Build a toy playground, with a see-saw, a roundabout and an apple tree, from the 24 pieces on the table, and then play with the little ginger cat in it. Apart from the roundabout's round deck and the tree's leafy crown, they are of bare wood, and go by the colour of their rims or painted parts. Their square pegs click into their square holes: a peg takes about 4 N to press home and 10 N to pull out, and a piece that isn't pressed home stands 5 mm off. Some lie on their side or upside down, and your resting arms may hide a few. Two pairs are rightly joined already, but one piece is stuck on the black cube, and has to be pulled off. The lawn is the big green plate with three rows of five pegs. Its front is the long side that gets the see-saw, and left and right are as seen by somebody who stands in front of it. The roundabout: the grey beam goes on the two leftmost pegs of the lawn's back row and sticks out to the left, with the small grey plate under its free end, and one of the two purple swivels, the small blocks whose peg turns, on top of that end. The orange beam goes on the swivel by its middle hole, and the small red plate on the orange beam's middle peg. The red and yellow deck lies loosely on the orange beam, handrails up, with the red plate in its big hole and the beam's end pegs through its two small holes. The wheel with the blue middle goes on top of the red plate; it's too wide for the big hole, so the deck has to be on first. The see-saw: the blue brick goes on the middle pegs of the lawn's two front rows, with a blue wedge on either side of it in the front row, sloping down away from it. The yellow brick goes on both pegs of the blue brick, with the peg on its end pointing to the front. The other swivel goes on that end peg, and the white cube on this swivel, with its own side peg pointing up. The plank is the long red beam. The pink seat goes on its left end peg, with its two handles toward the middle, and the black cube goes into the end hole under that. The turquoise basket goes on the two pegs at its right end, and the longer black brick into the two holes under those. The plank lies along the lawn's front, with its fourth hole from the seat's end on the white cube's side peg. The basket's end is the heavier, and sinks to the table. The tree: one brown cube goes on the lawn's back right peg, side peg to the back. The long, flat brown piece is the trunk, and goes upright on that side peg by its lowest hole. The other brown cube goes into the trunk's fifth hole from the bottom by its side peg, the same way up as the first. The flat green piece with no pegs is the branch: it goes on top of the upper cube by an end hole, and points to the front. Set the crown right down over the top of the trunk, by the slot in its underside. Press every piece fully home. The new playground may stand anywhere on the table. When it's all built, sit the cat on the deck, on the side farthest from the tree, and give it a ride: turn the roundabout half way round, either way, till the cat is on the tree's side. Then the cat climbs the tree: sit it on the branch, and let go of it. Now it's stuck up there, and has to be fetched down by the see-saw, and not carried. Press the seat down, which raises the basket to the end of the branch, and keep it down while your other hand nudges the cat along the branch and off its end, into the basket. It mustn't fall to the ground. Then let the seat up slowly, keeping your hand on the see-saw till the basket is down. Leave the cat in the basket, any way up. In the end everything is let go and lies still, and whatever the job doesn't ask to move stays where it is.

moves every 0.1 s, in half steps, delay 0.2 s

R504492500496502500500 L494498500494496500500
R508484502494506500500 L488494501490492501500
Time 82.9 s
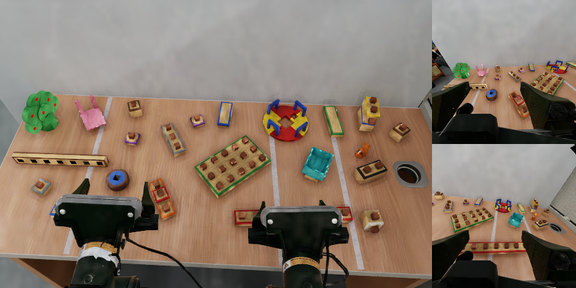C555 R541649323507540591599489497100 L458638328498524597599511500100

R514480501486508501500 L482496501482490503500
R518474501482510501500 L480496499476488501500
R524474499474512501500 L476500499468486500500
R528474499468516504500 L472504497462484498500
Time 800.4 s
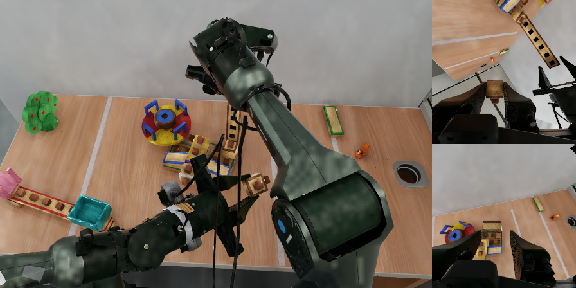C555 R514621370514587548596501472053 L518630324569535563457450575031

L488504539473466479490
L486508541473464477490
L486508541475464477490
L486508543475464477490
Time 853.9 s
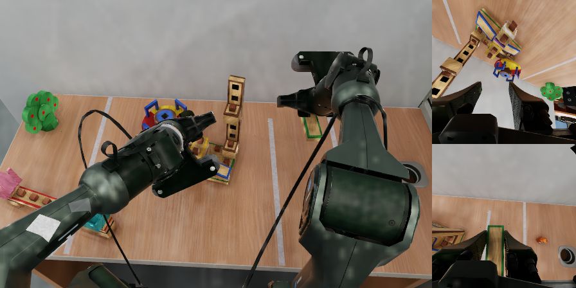C555 R552639372495588547600504503030 L483631354498572569411530466053

R456490418494504498490 L467522474487472481500
R458492420494504498490 L469520474485472481500
R458492420494506498490 L468522470485470479500
R456492420494508498490 L468524468485468477500
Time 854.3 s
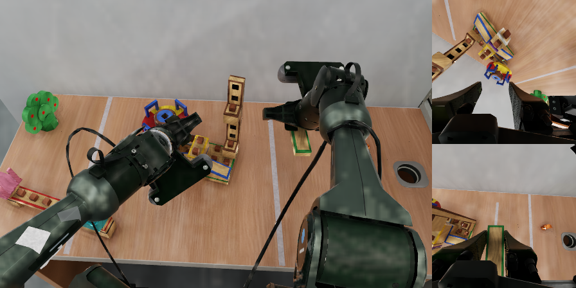C555 R544635360495589546600504502030 L478634350497576565419536453053

R467494436494508498490 L474520471487472481500
R471494449496510498490 L476522469485470477500
R472490457496510498490 L478522465485466475500
R473484473498512498490 L478524459482464471500
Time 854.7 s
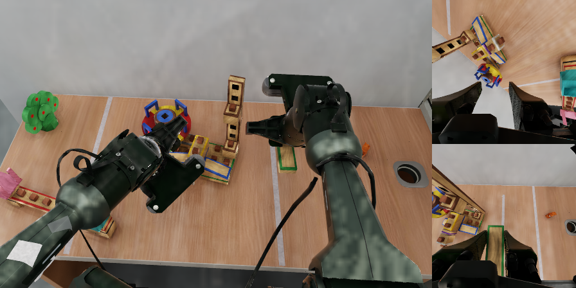C555 R537633350496589545600505498030 L474636345497581559431541440053

R473478485500514496490 L482524455482462469500
R471468512502516496490 L488524455482462467500
R466454532506518496490 L494522456482462465500
R465452552506518496490 L498516462484468467500
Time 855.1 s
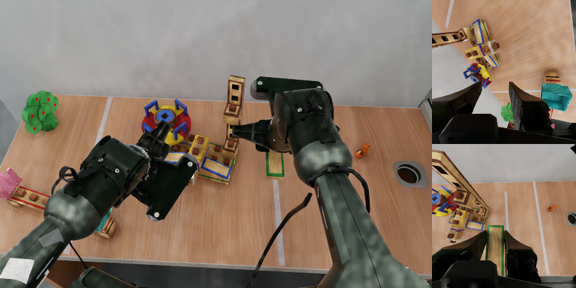C555 R530630347499589545600505492030 L471640339500586552451545426053

R467462558504518496490 L500512468489474473500
R473472555504516496490 L503508474491480478500
R484482539502512496490 L503506482493486484500
R488490533500510494490 L503504486493488488500
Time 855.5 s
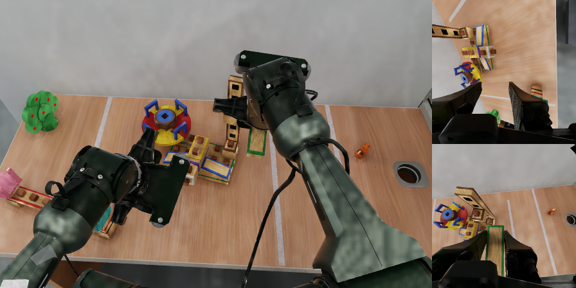C555 R523623356504588548598506483030 L471642334506588547469547417053

R492494530500508494490 L503504488493490488500
R491496528500508494490 L501504490493490490500
R495496526500506494490 L502504492496492492500
R497496522500506494490 L502504492496494494500
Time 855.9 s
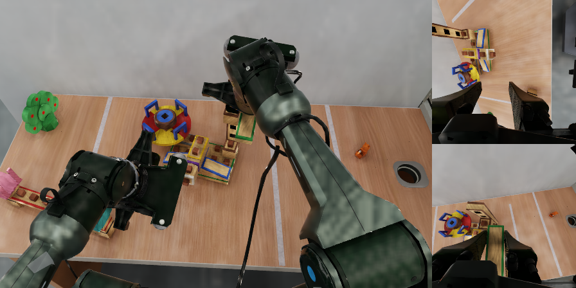C555 R520621361506587548598505479031 L472642332509588546475547415053

R501498514500504494490 L500504494496494494500
R503502512498504494490 L498504494496494496500
R503506514498504494490 L498504496496496496500
R501508516498504494490 L498504496
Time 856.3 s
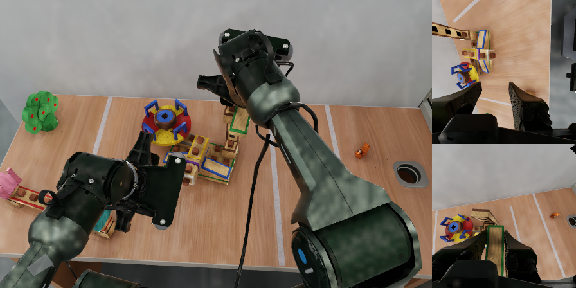C555 R518621364508587548597504477031 L472642332511588546478547414053

R501508516498504492490 L500504496
R505506510498504494490
R506502506498502494490
R508500504
